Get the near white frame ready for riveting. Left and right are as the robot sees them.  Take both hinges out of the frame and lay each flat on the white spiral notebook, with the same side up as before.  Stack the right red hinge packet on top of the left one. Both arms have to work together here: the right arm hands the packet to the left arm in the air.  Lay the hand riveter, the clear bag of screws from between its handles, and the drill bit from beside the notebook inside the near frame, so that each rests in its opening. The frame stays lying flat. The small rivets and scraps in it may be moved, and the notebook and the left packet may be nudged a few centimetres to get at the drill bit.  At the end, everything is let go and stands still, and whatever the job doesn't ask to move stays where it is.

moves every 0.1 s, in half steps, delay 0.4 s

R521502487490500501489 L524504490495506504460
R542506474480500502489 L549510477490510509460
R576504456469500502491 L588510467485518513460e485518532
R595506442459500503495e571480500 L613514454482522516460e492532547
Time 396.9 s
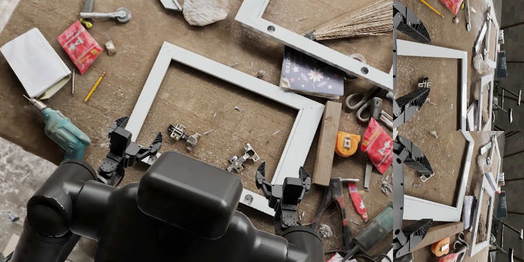C580 R566853290508560579599501489106e555761169 L461851320536559572591497458105e407764211

R612502438454500502500e584486512 L629512451480526517469
R617502439454500500500 L633512450478528518479
R619506444454500500500 L632510454481526519490
R617512445454500502500 L633510456481526519500
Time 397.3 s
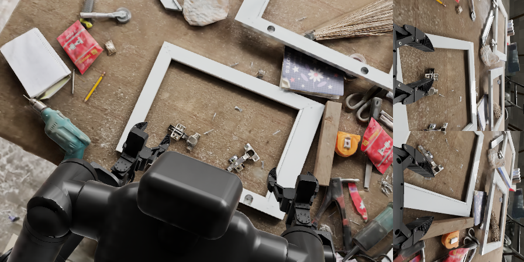C580 R578856280505577563599503488095e563760170 L475855312536571561586501449059e408767216

R610530451459500503500 L634516452480526517500e592558581
R601544454463502502500 L630518455480526517500e603548588
R560550472475502502500 L622530456481526519500
R527548491490500501500 L617536459482524516500
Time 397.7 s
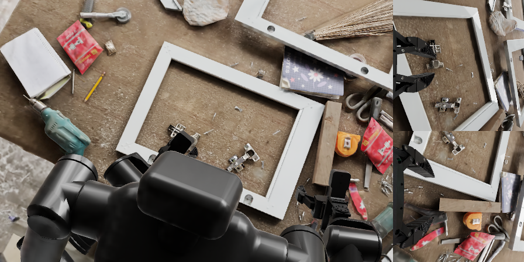C580 R599859265502595532599502488095e579759177 L500860300533585540574503433039e420778227

R506530498 L577542473487516513500
R503510497 L535544499497510509500
L511528503499504504500
L503510501
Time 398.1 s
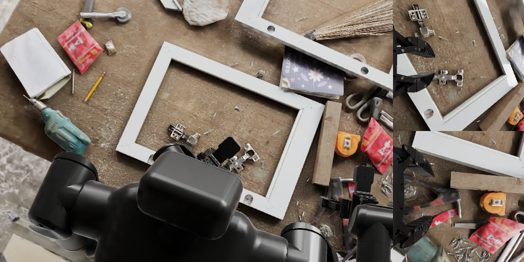C580 R612869259501599514599501487095e590760187 L526867288528594521561499421039e438785242

hold
hold
hold
R497516499499502498500 L501514502
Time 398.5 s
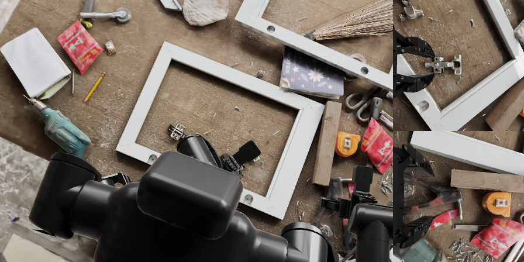C580 R613870258500599514599501487095e590761189 L530872288525595518558500419039e445786253

R493534498 L502526506
R491540497 L497530505
R496536499 L497526503e494500527
R498530501 L498516501e490500528
R496530501 L497506505
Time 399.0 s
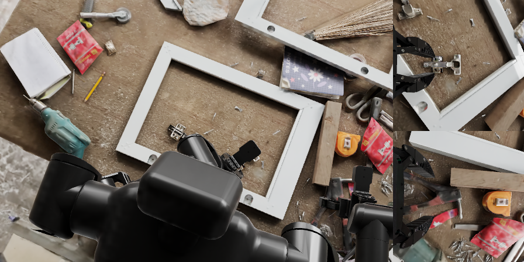C580 R612873258501599514599500486095e590762189 L530875288525595518558500419039e445786255

R496518499500502500460 L501500504502500499461
R496506499500502500460 L500500500500500500461
R498500501500502500460 L498500501501500502472
R500500500500500500460 L498500501501500502484
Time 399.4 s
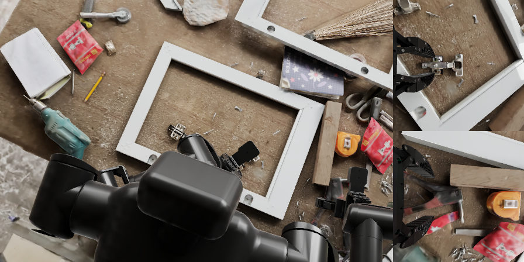C580 R612880258502599514599500486095e588764191 L530878289525595518558500419039e444787258

R502500499500500500460 L500500500500500500484
R502500499500500500460 L500500500500500500484
hold
hold
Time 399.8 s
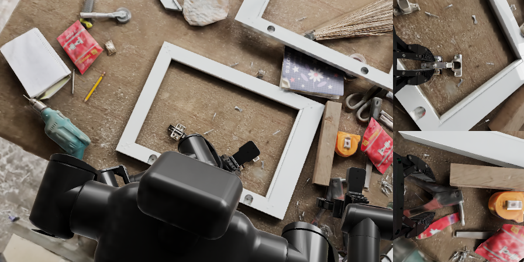C580 R612881258501599514599501485078e588765192 L530878289525595518558501418017e444787258

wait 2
R501490510500512500490 L496474501
R502480518500522500490 L494446502
R504442530502516499490 L464430524501486497490
R506410532504506499490 L428430543501476497490
R485404551 L392456556500468500490e423498483
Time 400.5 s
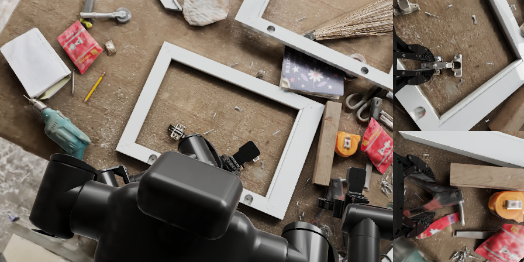C580 R612880257502599512598500482078e587765192 L529877289524595518558501418017e443787257

R455414561 L385474561499464498490e415494492
R416446591505502503490 L375492568502464499490
R402472606506504500490 L378496565502464499490
R388488606 L377498561500464500490
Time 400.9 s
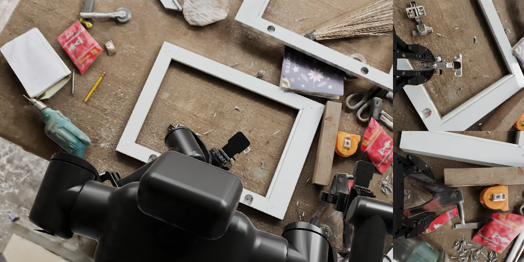C580 R612866262504599511597499475078e584769194 L517864295522595521569500427017e435786253

R388496602 L378498563500464500490e435482494
R385498605501502502490 L376498564500464500490e436482498
R383498604 L372500565501464502490
R382498602503502503490 L376498564501464502490
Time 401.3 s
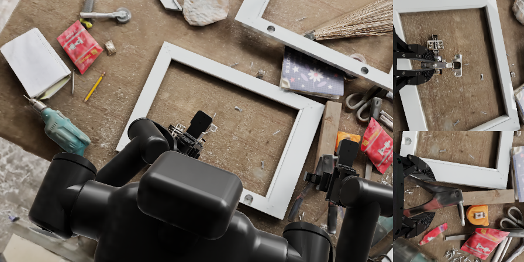C580 R593859279504599513596499473078e577777205 L492863308516595526585501447017e420784250

R382498602e446516581 L376498564500464500490
R385516599e470506575 L376500564502464499490
R391534592501500502490 L371500563501464502490
R419558562 L374500560500464500490
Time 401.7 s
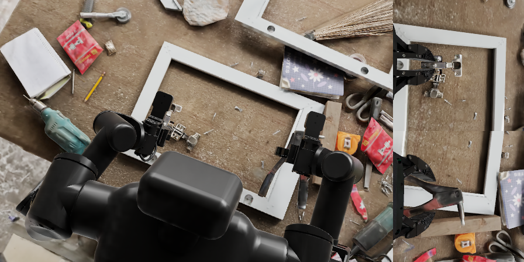C580 R571860298505599512596499471078e567783221 L467863321508595529595501470017e411781248

R446570541 L374498565500464500490
R483560514e529490524 L374498566501464502490
R493540504e534490514 L377496568503464501490
R503532503 L376496566502464499490
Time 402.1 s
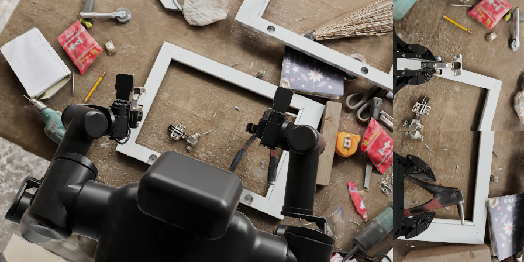C580 R550867316502599514595502469078e561784234 L442863333501595530600500495017e406779249

R499530503 L376496566502464499490
R497516503500500500517 L377496568502462499490
R497502503500500500517 L381498566500464500490
R498496507502500499515e521494506 L382502564500464500490
